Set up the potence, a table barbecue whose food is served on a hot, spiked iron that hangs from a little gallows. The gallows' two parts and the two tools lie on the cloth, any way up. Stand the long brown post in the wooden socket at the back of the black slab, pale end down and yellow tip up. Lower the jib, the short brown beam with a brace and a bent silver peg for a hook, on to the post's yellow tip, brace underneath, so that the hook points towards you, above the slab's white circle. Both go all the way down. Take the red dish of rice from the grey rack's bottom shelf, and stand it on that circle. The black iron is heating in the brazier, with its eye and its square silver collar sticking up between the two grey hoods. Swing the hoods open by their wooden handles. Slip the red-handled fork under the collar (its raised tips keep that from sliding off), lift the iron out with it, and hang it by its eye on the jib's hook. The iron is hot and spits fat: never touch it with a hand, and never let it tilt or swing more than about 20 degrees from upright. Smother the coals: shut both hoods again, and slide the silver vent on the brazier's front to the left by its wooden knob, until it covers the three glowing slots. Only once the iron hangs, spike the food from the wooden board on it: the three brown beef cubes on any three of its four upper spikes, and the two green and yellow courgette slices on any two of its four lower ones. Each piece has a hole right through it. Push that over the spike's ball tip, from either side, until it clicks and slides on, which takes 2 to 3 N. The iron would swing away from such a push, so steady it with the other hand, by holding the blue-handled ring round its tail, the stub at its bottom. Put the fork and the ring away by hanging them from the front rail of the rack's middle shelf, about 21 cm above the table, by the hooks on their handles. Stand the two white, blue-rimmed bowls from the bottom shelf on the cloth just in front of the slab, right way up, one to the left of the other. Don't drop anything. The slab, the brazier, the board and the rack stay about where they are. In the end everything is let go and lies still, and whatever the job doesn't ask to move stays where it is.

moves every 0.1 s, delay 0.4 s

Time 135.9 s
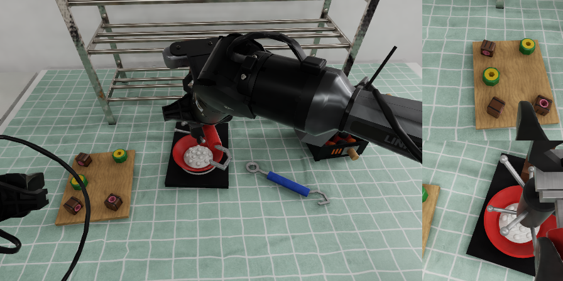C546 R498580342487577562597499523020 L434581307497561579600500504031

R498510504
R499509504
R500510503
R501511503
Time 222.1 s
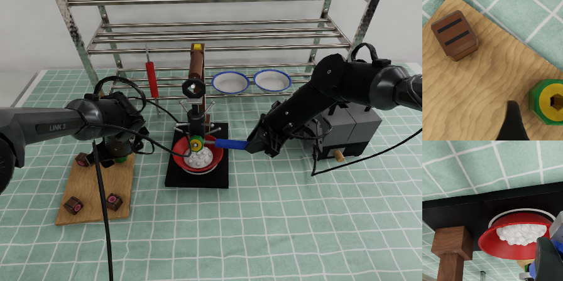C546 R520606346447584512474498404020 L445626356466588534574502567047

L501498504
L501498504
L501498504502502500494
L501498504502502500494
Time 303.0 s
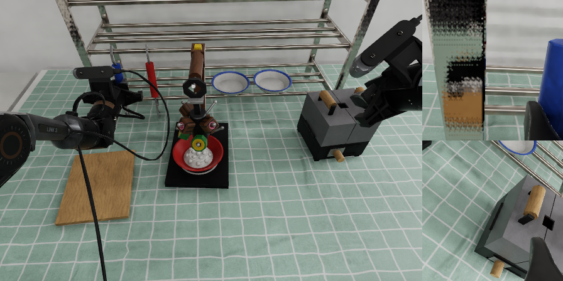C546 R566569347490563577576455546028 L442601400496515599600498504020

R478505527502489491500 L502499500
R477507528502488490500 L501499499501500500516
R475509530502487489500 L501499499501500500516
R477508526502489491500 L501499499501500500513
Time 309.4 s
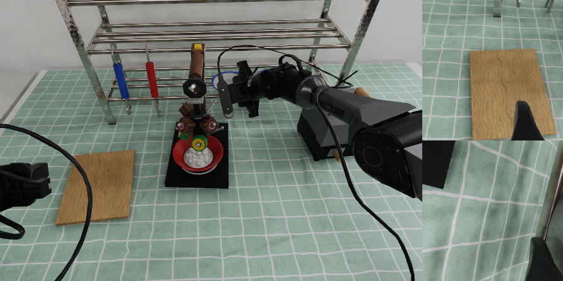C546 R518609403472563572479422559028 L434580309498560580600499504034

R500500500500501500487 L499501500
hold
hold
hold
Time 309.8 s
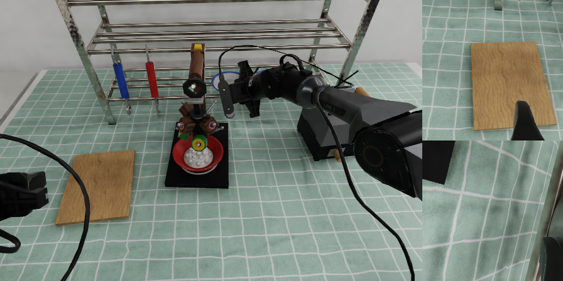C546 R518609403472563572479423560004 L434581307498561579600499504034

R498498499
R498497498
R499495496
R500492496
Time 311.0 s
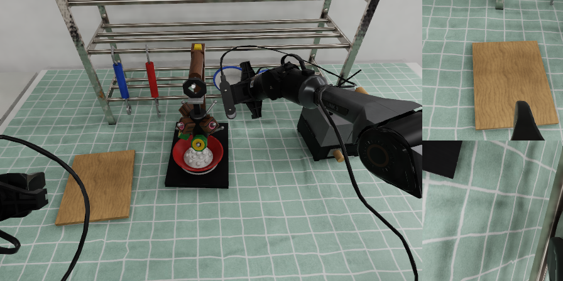C546 R520609402473564572479424561004 L434581307497561579600500504034

R499493500
R499496500
R499498500
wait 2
R500497496
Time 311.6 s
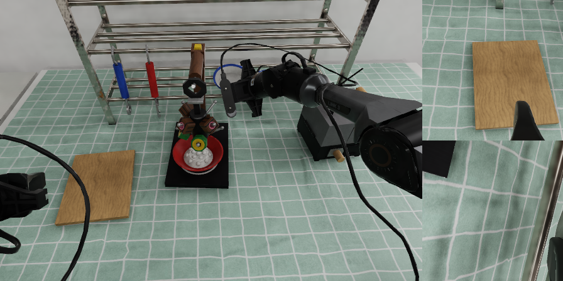C546 R520607402473564572480423560004 L434581307497561579600500504034

R500494492500499500497
R503487482499498500497
R505481475
R506476469500498500497
R506474466500498501497
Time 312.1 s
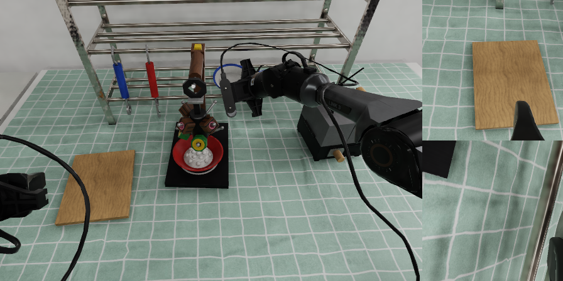C546 R520607400473564572479423561004 L434581307497561579600500504034

R505479471
R505481470499498500497
R505482468
R504484468499498500497
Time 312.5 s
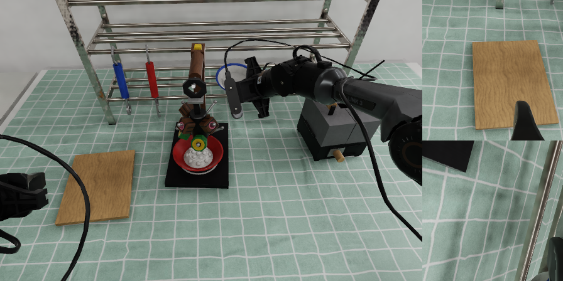C546 R522600391472565571477424561004 L434581307497561579600500504034

R504484465498498500497
R504486463498498499497
R504488465498498499497
R503489464497499499497
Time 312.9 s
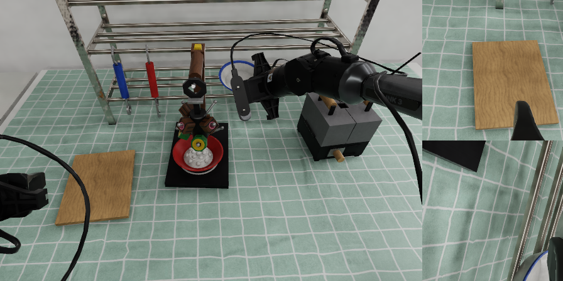C546 R524592380471565570476424560004 L434581307497561579600500504034

R503490462497499499497
R502492464497499499497
R501494462497498499497
R500495460497498499497
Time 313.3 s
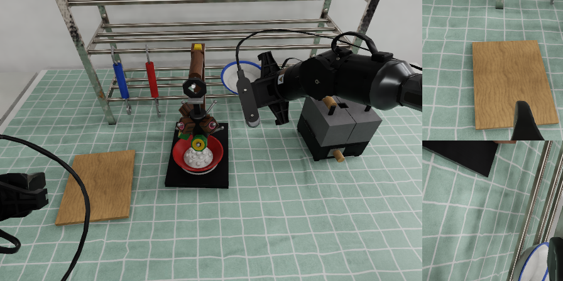C546 R524586369469566569475425561004 L434581307497561579600500504034

R500497462497499499497
R498500462498499499497
R497503460498499498497
R497504463498499498497
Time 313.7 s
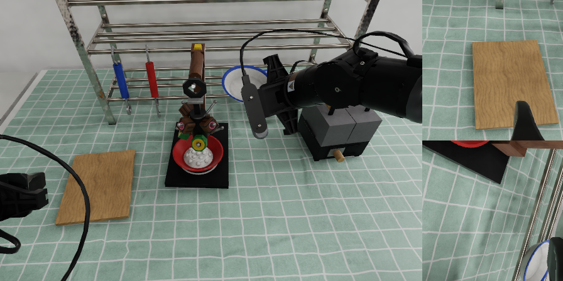C546 R524582356468567567473426561004 L434581307497561579600500504034

R496508463497499498497
R494511462497499499497
R494513465497499499497
R492517466497499498497
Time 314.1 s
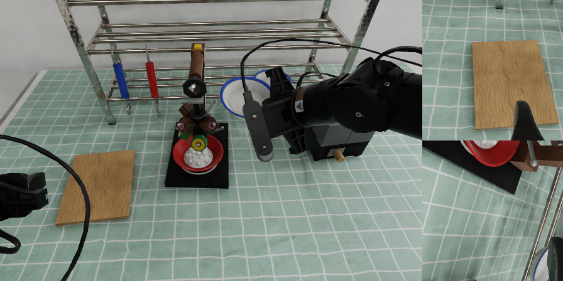C546 R523581343467568565471427561004 L434581307497561579600500504034

R490521467498499498497
R491522470498499498497
R488526475498499498497
R484529478498498499497
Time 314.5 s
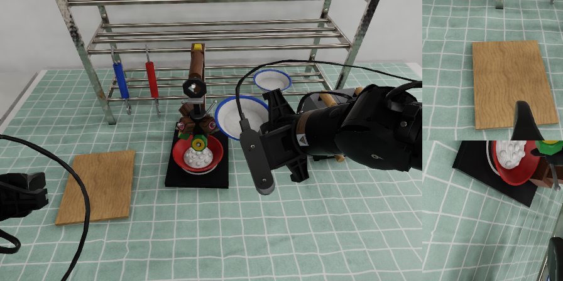C546 R520583330466570563469428562004 L434581307497561579600500504034

R484528482498498499497
R478531486497497498497
R474534490497497498497
R474533493497497498497
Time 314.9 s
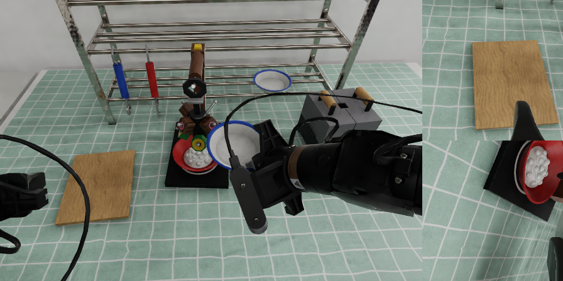C546 R516590321466571561467430563004 L434581307497561579600500504034

R472533495498497498497
R470533496498497498497
R470529497498497498497
R468528498498497499497
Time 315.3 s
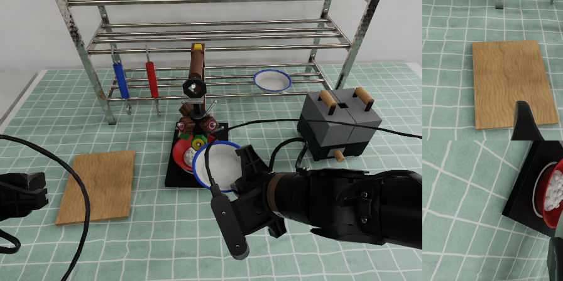C546 R509599317464573559464431563004 L434581307497561579600500504034

R467529499498497499497
R468528499498498499497
R472525499
R476522499499498499497
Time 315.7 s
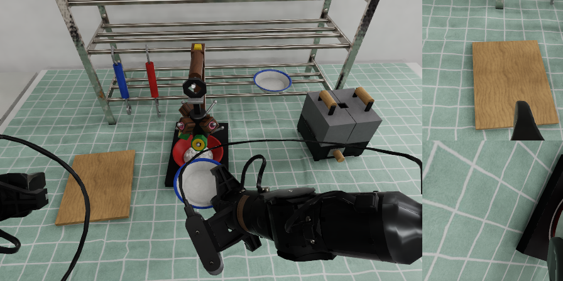C546 R500608315463574556461433563004 L434581307497561579600500504034

R480519500
R484517500
R487514500499499498497
R490512501
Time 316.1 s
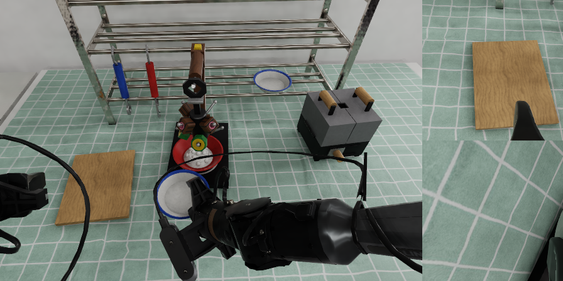C546 R490616315462575554459434564004 L434581307497561579600500504034

R492511501
R493511500
R493512500
R493512500
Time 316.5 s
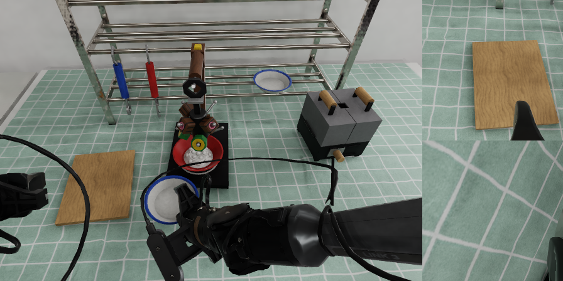C546 R486619314462576553458435563004 L434581307497561579600500504034

R494510501
R496508501
R498506501
R500505502
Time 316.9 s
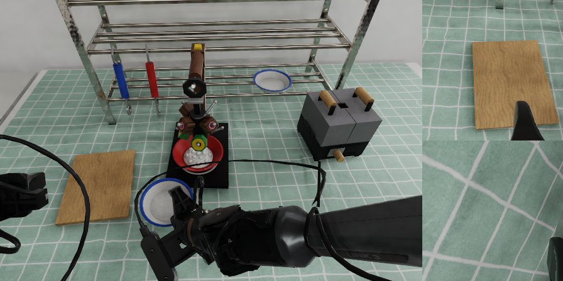C546 R483621314462576552458435564004 L434581307497561579600500504034

R500505502
R500506502
R500506502
R501505502
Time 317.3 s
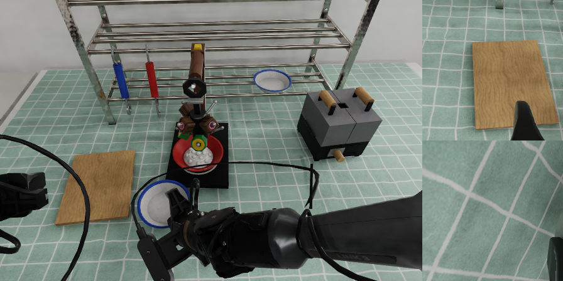C546 R482622314462576552458435564004 L434581307497561579600500504034

R501503501
hold
hold
hold
R501502501499500500497
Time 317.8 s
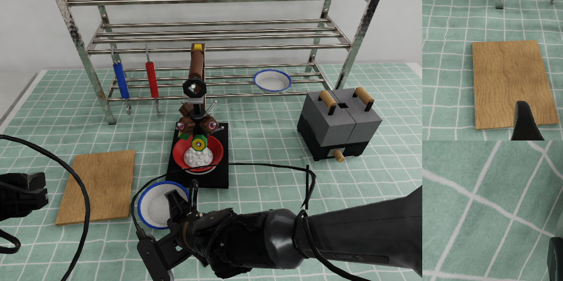C546 R482623314462577552457436564004 L434581307497561579600500504034

R501505502497500499497
R501509501496500499497
R501512502496500499497
R502511501497500499497
R501509501
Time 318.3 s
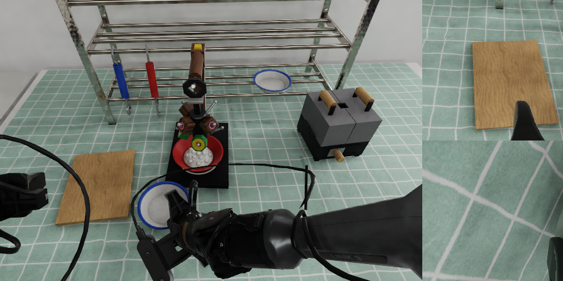C546 R482624314462577552457436564004 L434581307497561579600500504034

R500504500
R500502500
hold
hold
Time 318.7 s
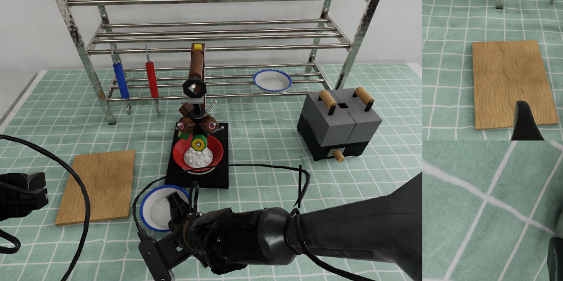C546 R483627314464579549455439565004 L434581307497561579600500504034

R500501500499500501514
R500501500499500501511
R500501500499500501508
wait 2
R502501500
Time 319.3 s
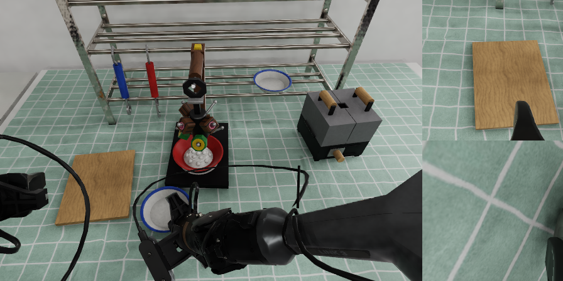C546 R482627314464579549456439566014 L434581307497561579600500504034

R503497497
R504493494
R511484495500502499508
R516476497500504500508
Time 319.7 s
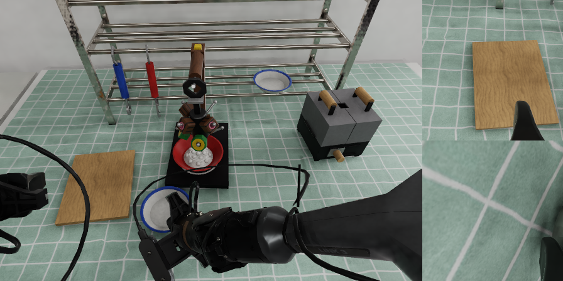C546 R482627314463579549456439566014 L434581307497561579600500504034

R523475509499508501509
R528478519499510501505
R527483523499511501500
R528486526499512501500
R529487528499512501500
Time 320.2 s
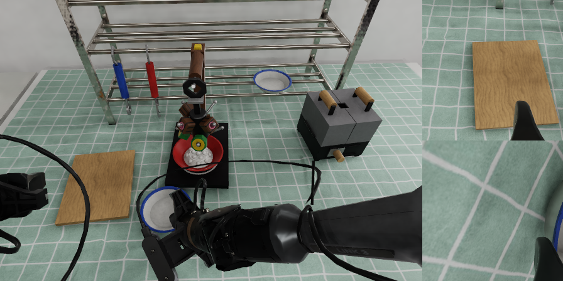C546 R486622314464579549459439568023 L434581307497561579600500504034

R531486530499513501500
R523489521499509501500
R523489521499509501500
R524487524499510502500
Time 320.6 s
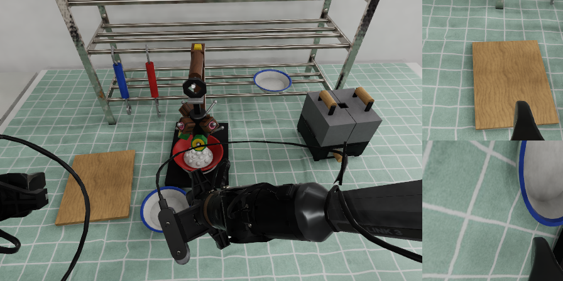C546 R494617323469579553469439573025 L434581307497561579600500504034

R529485529500512502500
R521486522500509502500
R520486522501508502500
R521485526501509502500
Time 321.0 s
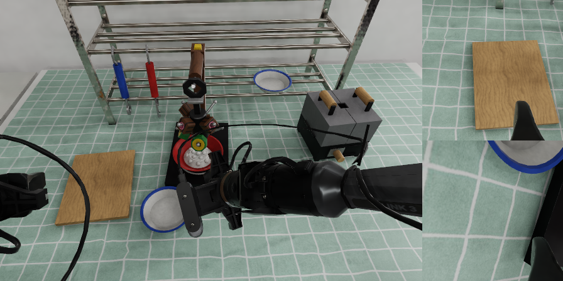C546 R503615331474580555478440577025 L434581307497561579600500504034

R526483531501510502500
R519485523501507501500
R518486524501506501500
R518486527501506501500
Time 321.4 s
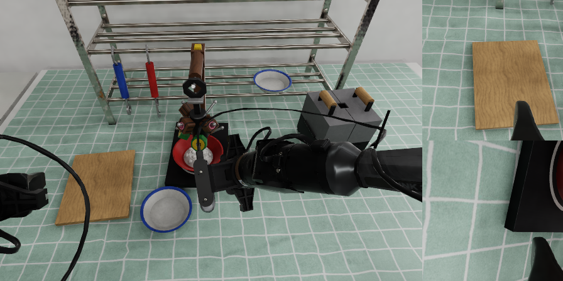C546 R511613339479579557488440579025 L434581307497561579600500504034

R522484534502508501500
R516490524501506500500
R515494525501505499500
R515494529501504499500
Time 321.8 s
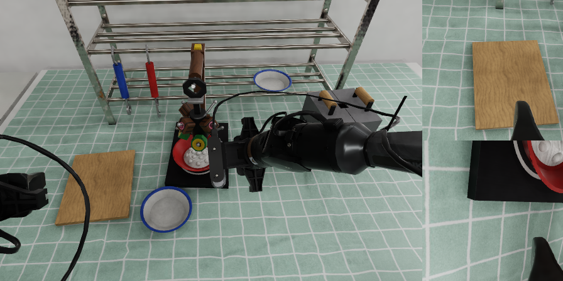C546 R517608348482578560496439579025 L434581307497561579600500504034

R518492536502504499500
R514494526501503499500
R513495526501502498500
R514495529501502498500
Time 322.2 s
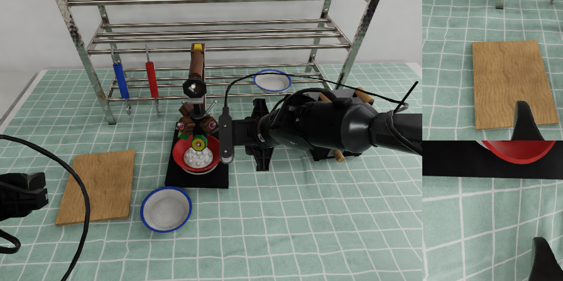C546 R523605358486577563501437577025 L434581307497561579600500504034

R518493536502503497500
R514495526501502498500
R515496526502502498500
R516496529502501498500
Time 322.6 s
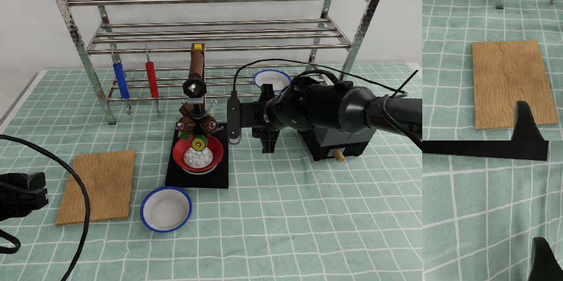C546 R528603368489575565502435576025 L434581307497561579600500504034

R519495535502501497500
R515496525502501497500
R514496521
R513497519501501498500
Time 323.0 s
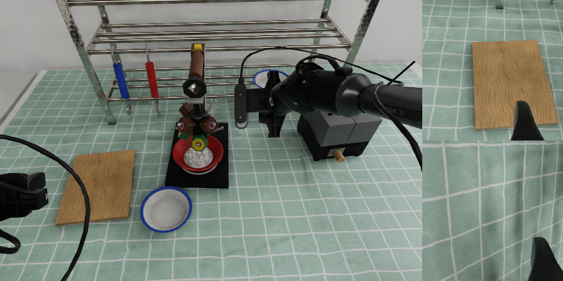C546 R533602378493574567503433574025 L434581307497561579600500504034

R514496520
R513497517501501498500
R510498513
R507498510
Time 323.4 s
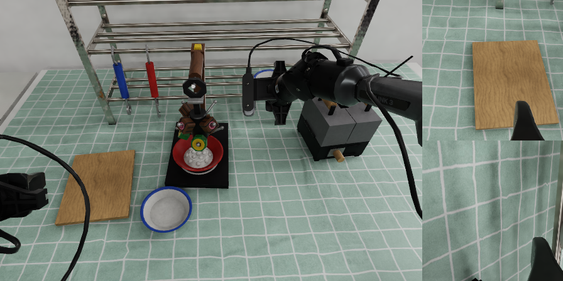C546 R539601387495572569501431572025 L434581307497561579600500504034

R506498508500500499500
R505498507
R505499506501501499500
R505499506
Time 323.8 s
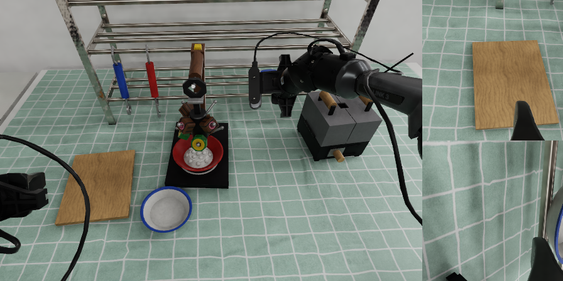C546 R543601392497571570501430571025 L434581307497561579600500504034

R505498507
R504497506
R502497504
R500498501
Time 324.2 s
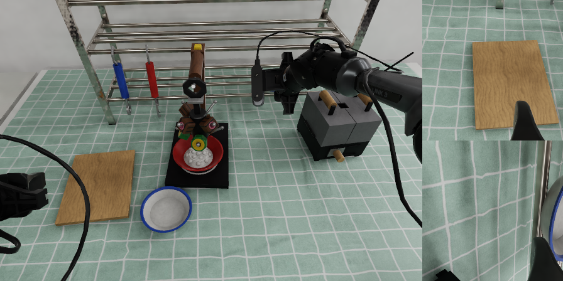C546 R545601394498571570500430571025 L434581307497561579600500504034

hold
hold
hold
hold
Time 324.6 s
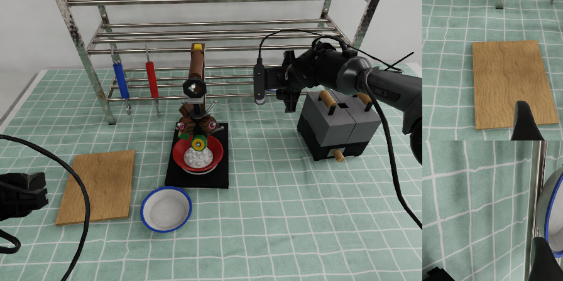C546 R546601396499570571500429570025 L434581307497561579600500504034

hold
hold
hold
R500504502
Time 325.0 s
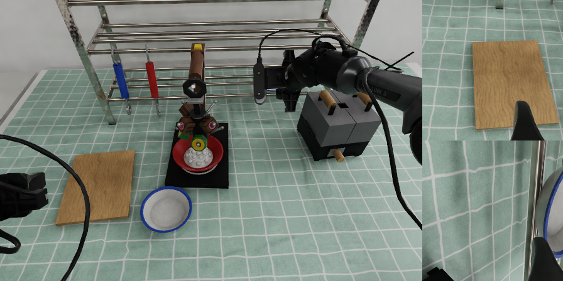C546 R546600396499571571500429571025 L434581307497561579600500504034

R500508505501500500500
R500515512502500500500
R499518518504500501500
R499517520504500501500
R500514519503500501500
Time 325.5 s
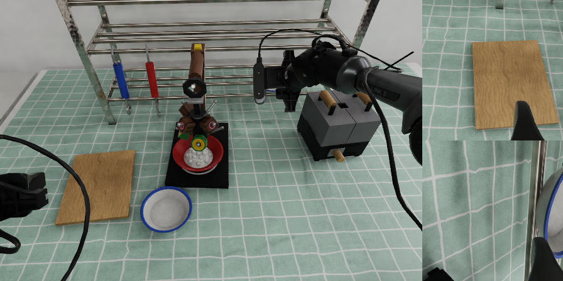C546 R546601396499571570500430571025 L434581307497561579600500504034

R499508515
R500504511
R499500506
R499498503
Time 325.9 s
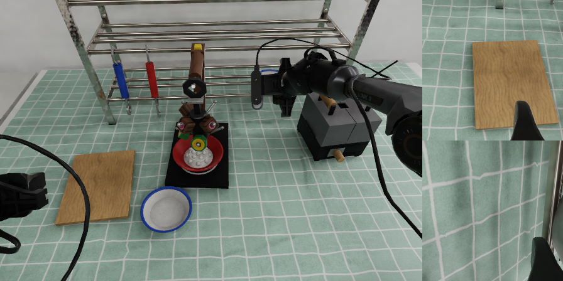C546 R545609401499570571501429570025 L434581307497561579600500504034

R499497502
R499497502
R499497502502499501475
R499497502502499501475
